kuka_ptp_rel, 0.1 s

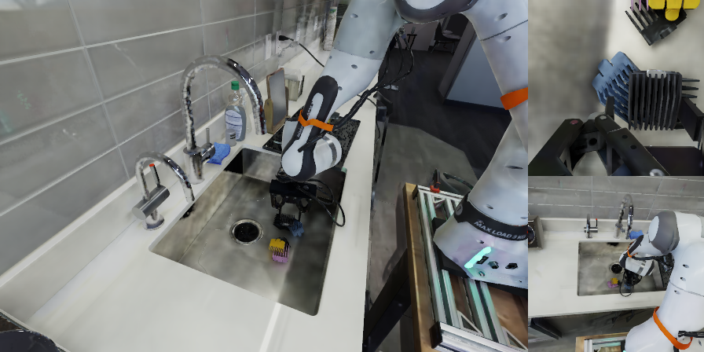R joints -12 42 4 -131 18 168 55, 452 -54 48, -9 13 -99, 99 15 -7, 63. Camera 337 568 688, 26 -75 -60, -93 -37 5

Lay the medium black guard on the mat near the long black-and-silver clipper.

PTP_REL {A1 -0.03, A2 0.01, A3 0.03, A4 -0.03, A5 0.14, A6 0.01, A7 0.06}
GRIP(62.5)
